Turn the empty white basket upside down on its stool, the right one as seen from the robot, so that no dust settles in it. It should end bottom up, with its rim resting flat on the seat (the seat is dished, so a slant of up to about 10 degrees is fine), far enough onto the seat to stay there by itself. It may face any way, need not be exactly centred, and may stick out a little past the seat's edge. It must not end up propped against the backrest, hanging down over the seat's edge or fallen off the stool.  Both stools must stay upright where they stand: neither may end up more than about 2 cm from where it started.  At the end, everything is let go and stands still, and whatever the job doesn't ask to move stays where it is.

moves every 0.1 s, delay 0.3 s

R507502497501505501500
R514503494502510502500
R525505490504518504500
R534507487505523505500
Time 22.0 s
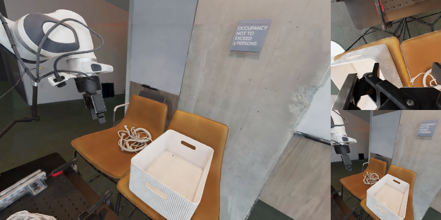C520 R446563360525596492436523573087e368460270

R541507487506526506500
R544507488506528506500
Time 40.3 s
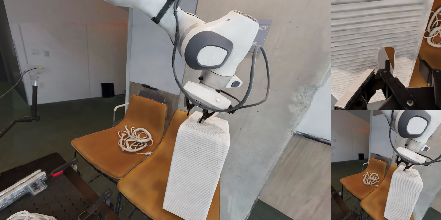C520 R537550372496591541414476544053e431471298

R502508503
R502506503
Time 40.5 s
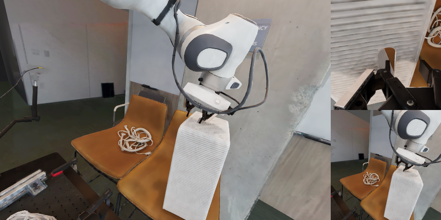C520 R538552373495591541414476544053e431471298

R502505502
R502505502
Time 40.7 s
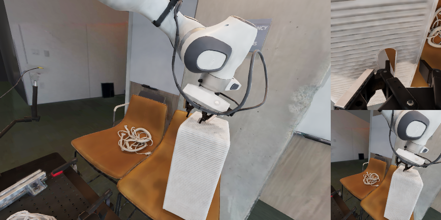C520 R538552373495591541414475544053e432471298

R502505502
R501505502
R499504501
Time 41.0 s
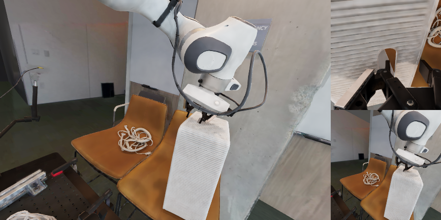C520 R538553374496591541414476544053e432471298

R499502500
R499500498
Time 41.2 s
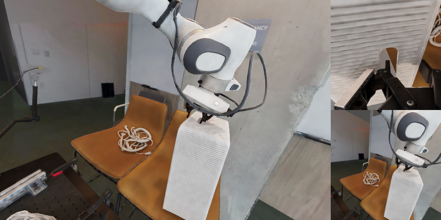C520 R538553374497591542414477545053e432471298

R499498497
R499497497
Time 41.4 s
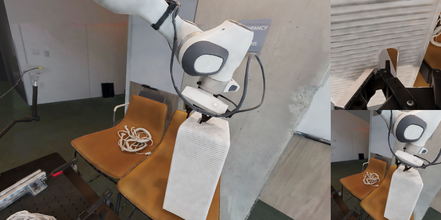C520 R538554375498591542414477545053e432471299

R499497497
R499498498
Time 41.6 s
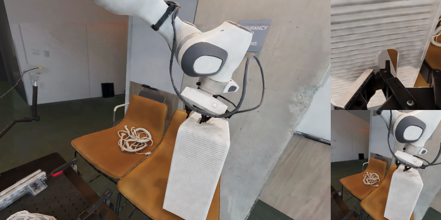C520 R538555375498591542414477545053e432471299

R499499499
hold
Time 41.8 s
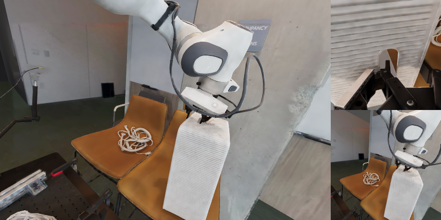C520 R538554375498591542414477545053e432471299

hold
hold
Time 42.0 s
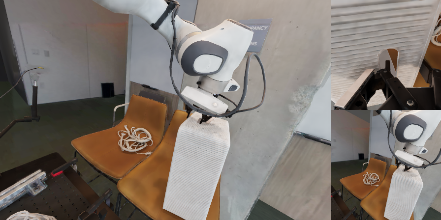C520 R539554374498591542414478545053e431471298

R499500500500500501460
R499500500500500501460
R499500500500500500460
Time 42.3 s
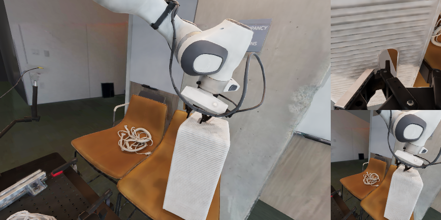C520 R538554374498591542414478545053e431471298

R500501499500499500460
R500501499500499500461
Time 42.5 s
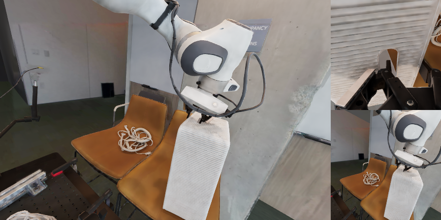C520 R538554374498591542414478545046e431471299

R500501499500499500461
R500501499500499500461
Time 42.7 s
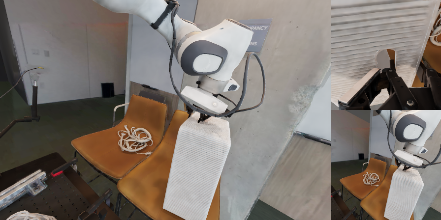C520 R538554374498591542414478545039e431471299

hold
hold
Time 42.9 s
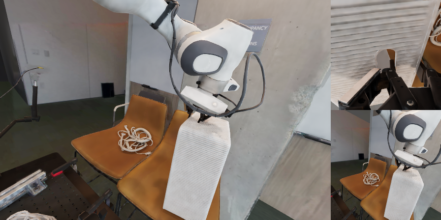C520 R538554374498591542414478545039e431471299

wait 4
R501489499
R503478499500500499490
R515470494
R529464490499502498490
R533463491499502497490
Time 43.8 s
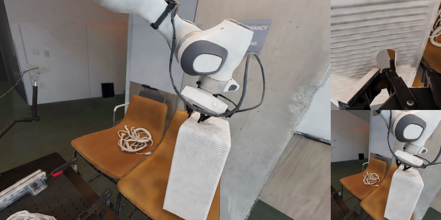C520 R538554374498591542413478544039e431471298

R545467490499502495490
R552474490498502495490
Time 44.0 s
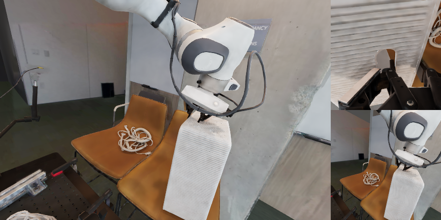C520 R538552373497591542413477544039e431471298

R550480492498502495490
R554485491498502495490
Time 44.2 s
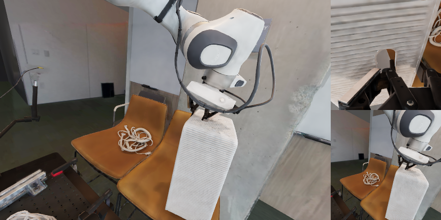C520 R541549370497591542413477544039e432471298

R557487490498502495490
R552486492498502495490
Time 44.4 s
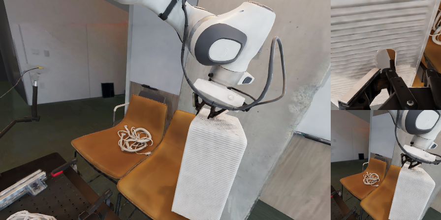C520 R546546368499591541413479544039e434473298

R554487491497502494490
R555489491497502493490
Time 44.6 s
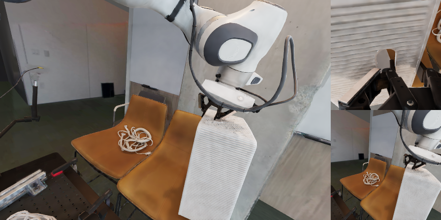C520 R551546366500591541413480544039e438476298

R543494496496502491490
R531500501496502490490
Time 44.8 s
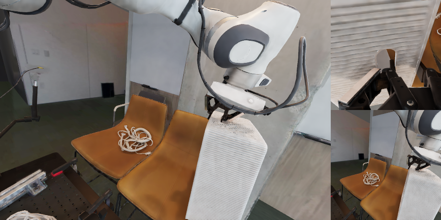C520 R556547364501592540412481544039e442479298

R515502507496502490490
R505501512496503489490
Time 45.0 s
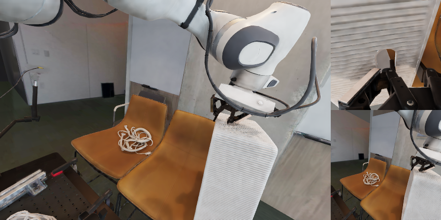C520 R562547362502592539412483544039e445483299

R495502514495502487490
R488506513494502486490
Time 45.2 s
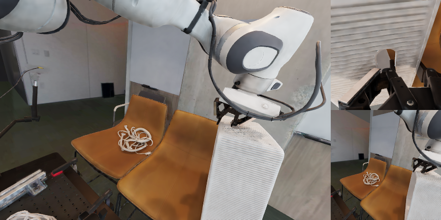C520 R564550361504593538411486544039e447485299

R480509513493502485490
R474513512492502484490
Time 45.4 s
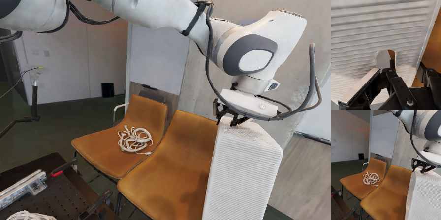C520 R564550363506593537411488544039e446484300

R468516513491503483490
R463519513491503482490
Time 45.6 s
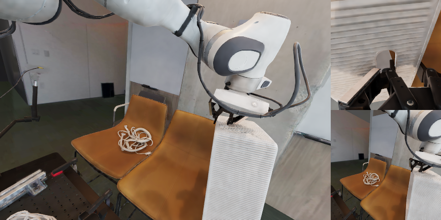C520 R562550366510593536410493544039e442480300

R464521511491503483490
R463524510492503483490
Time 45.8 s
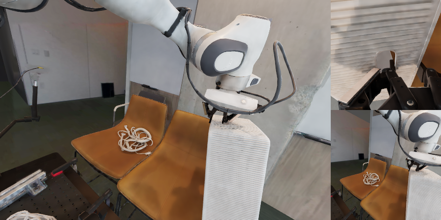C520 R558551369516593534410500543039e437476301

R463527510492503483490
R462530510492503483490
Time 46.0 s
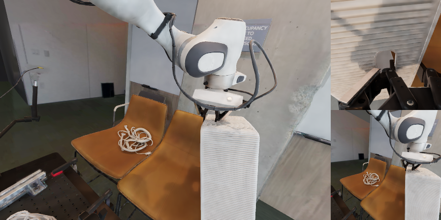C520 R553552372522593530410508542039e431472301

R472527507494503486490
R473530507495502486490
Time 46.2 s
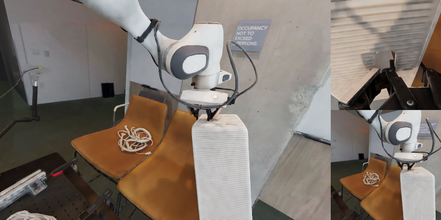C520 R547554374529592527410516541040e426469302

R473532508495502486490
R471536510494502485490
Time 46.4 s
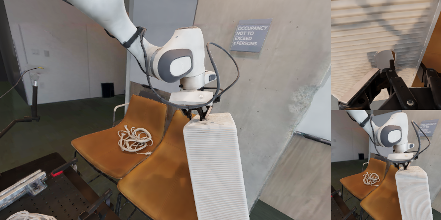C520 R541557377536591523412524541040e421466302

R476533509496502488490
R476536511497501489490
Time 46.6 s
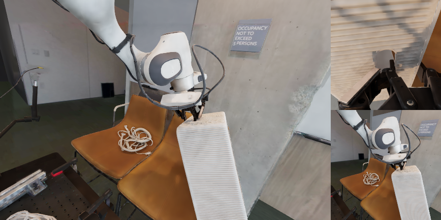C520 R537559378541589520414531540040e418465302

R476539510497501488490
R473543512496501487490
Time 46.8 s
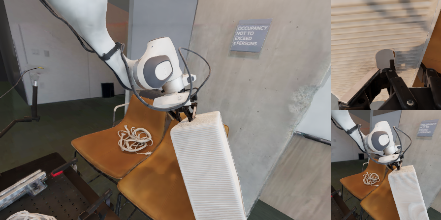C520 R532562380548586516416539538039e416464303

R481538509497501490490
R483540509497501490490
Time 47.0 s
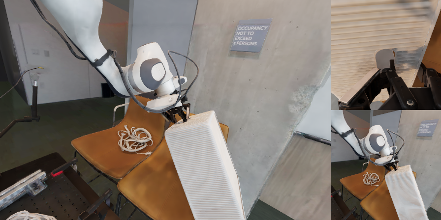C520 R527565382553584514419545537039e414464304

R483543510497501489490
R480548512496501488490
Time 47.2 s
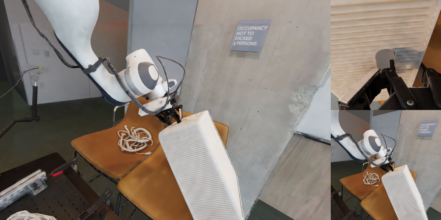C520 R522569384559580512422552535039e412463305

R486542510496502490490
R487545509496502490490
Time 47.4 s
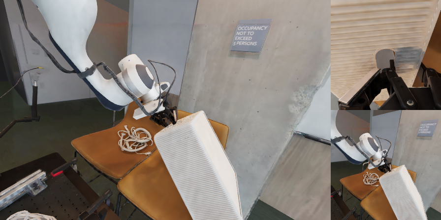C520 R520571384562578511424555533039e412463306

R488547509496502489490
R486552508495502487490
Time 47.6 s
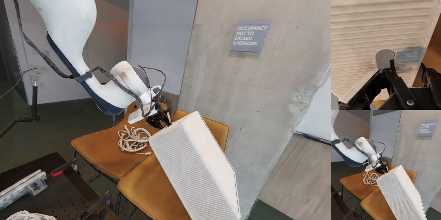C520 R514576387567573510428562530039e411464309

R492545506496503490490
R493547505496503489490
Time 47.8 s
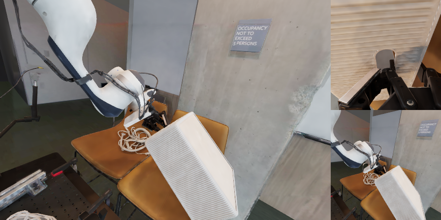C520 R511580389571570508431567528039e410465312

R495549504497502488490
R494553504496502487490
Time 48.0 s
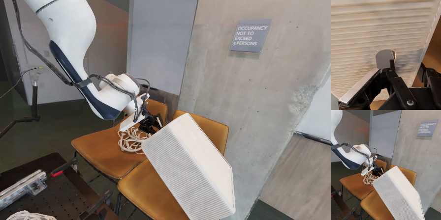C520 R507585390575566506435572526039e409467316

R497545503498502490490
R497547506498501489490
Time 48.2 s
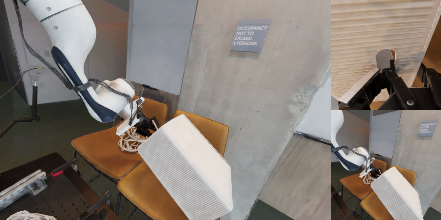C520 R504590391578562504439575523039e409469320

R499547507499501488490
R499549508499501487490
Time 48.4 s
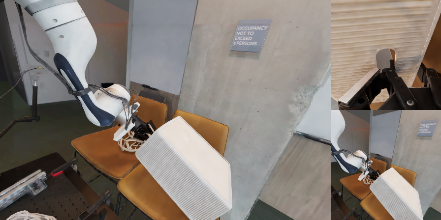C520 R501596391582557502443580520039e409471325

R501543509500500489490
R504541510501500490490
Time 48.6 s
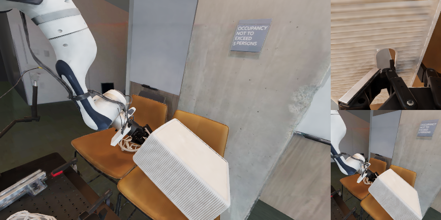C520 R499602391585553500447583517039e408474330

R506536510502500491490
R507532511503500492490
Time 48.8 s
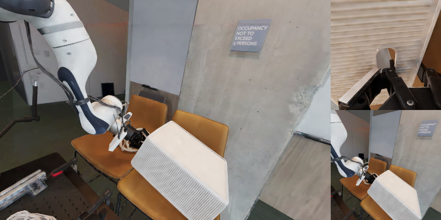C520 R497608391587548498452587514039e408478335

R505528512503500493490
R504524513504499494490
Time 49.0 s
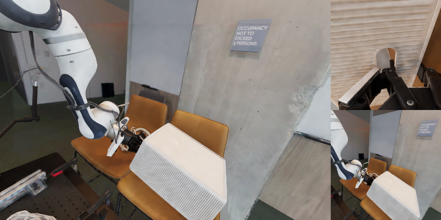C520 R496613390590544497457589511039e407483340

R503520513505499496490
R503517513505499496490
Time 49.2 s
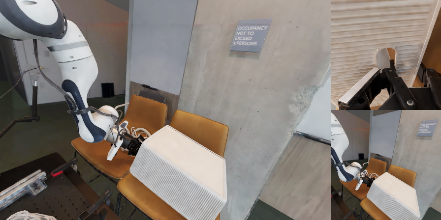C520 R496617390591541496460591510039e407486343

R503516513505499497490
R502516513505499497490
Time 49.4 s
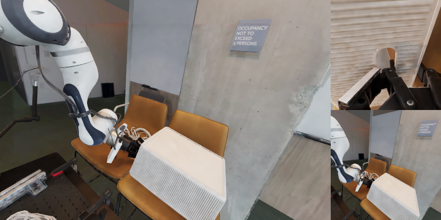C520 R496619390592538496462592508039e407489346

R502516513505499497490
R501514513506499498490
